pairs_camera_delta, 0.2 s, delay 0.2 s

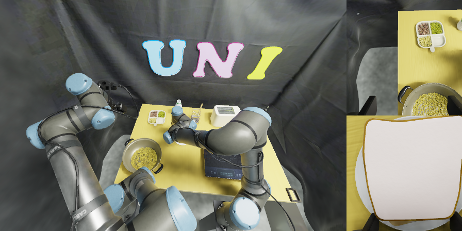R 26 165 1121, 2 65 76, -23 74 -63, 88. L -310 -24 746, 3 25 97, 99 9 -5, 88. Camera 962, 2 -67 -74

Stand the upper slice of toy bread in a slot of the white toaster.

R: position x=-1 y=-1 z=+0 rotation rx=+0.1 ry=+1.1 rz=+1.2
